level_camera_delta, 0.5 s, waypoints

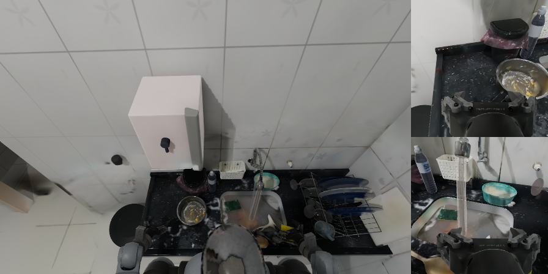R 386 1139 357, -22 60 77, 96 0 27, 102. L -289 1146 381, 20 65 73, 97 -3 -24, 92. Camera 1305, -2 76 65, 100 3 0

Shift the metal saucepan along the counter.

L568555567471495499454
